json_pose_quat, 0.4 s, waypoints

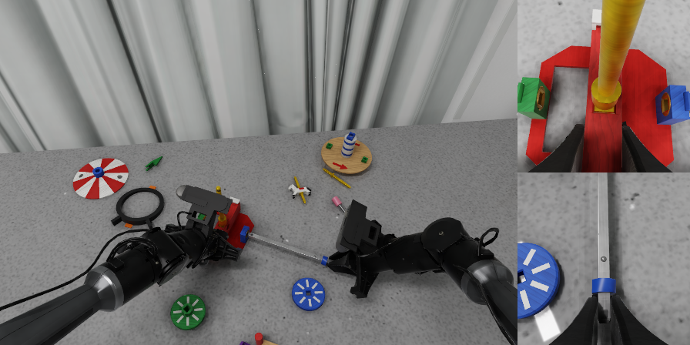R 313 -206 30, 30 56 -77, 89 -46 0, 8. L 394 13 27, 57 -30 -77, -46 -89 0, 22. Camera 2 -30 654, 66 -7 -75, -10 -99 0
{"right": {"position": [0.313, -0.206, 0.030], "rotation": [0.174, -0.805, -0.488, -0.289], "gripper": 0.008}, "left": {"position": [0.394, 0.013, 0.027], "rotation": [0.082, 0.913, -0.224, 0.331], "gripper": 0.022}}

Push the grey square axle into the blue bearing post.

{"right": {"position": [0.320, -0.195, 0.031], "rotation": [0.171, -0.804, -0.490, -0.290], "gripper": 0.000}, "left": {"gripper": 0.000}}
